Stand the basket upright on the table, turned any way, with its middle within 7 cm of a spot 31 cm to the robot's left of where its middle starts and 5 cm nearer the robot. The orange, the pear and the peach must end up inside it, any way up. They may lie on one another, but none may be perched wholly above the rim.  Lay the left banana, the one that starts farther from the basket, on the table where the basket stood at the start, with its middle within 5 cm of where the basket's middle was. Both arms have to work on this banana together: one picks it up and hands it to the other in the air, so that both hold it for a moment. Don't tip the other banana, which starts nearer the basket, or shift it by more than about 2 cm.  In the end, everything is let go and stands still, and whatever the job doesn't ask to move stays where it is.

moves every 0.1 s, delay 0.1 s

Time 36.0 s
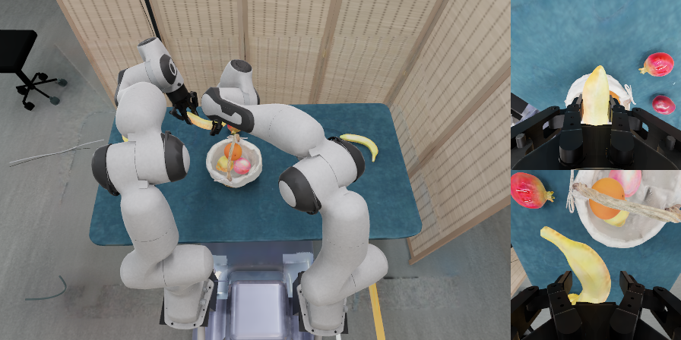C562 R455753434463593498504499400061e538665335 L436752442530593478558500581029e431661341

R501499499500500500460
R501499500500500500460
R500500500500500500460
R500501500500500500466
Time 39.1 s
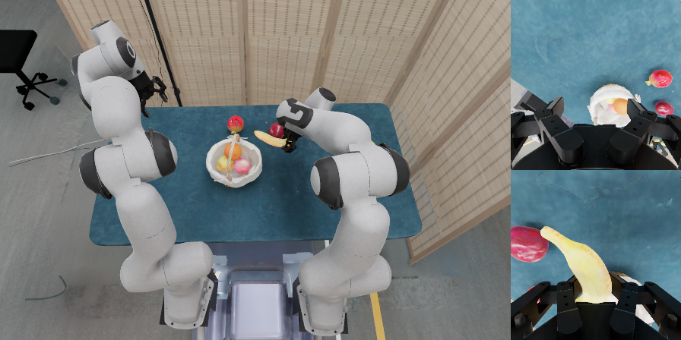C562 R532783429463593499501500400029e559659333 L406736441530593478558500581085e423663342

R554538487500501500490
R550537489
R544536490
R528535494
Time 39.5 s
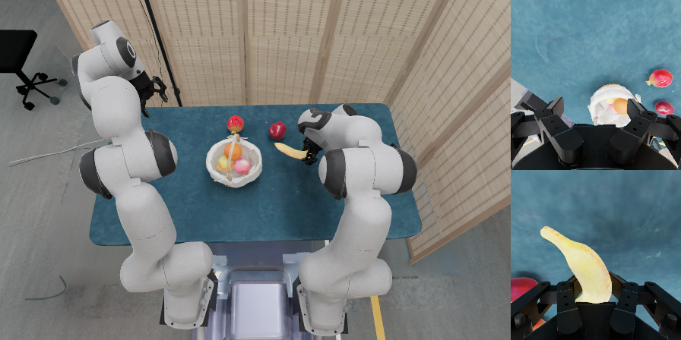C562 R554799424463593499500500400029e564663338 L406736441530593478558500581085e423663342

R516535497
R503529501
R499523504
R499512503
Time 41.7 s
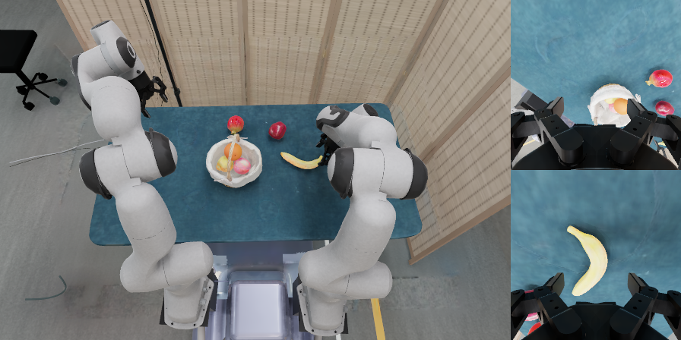C562 R567789424462593500500501400085e568660334 L406736441530593478558500581085e423663342

R503493498
R501498499
hold
hold
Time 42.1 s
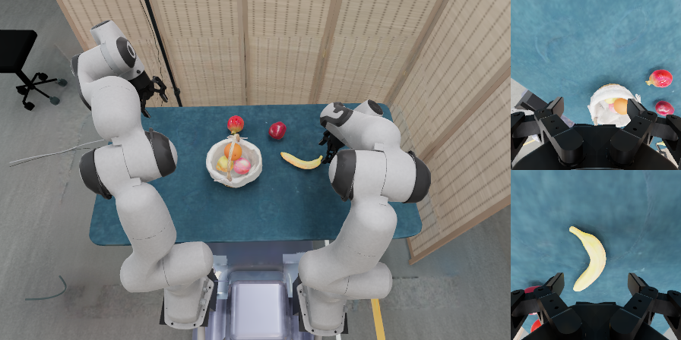C562 R568788424462593500500500400085e568659332 L406736441530593478558500581085e423663342

hold
hold
hold
hold
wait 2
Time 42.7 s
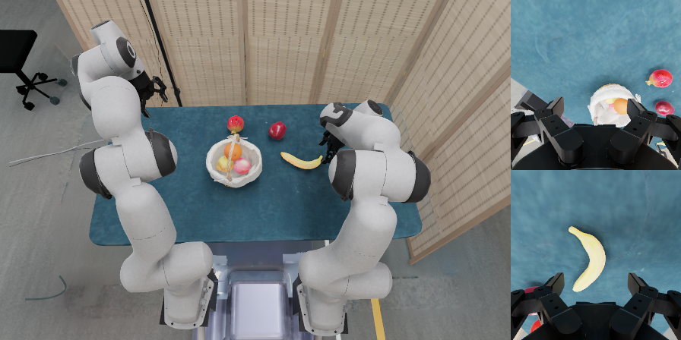C562 R568788424462593500500500400085e568659332 L406736441530593478558500581085e423663342

hold
hold
hold
hold
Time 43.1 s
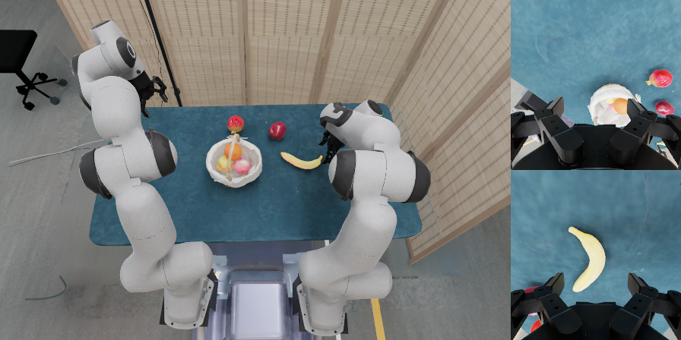C562 R568788424462593500500500400085e568659332 L406736441530593478558500581085e423663342

done
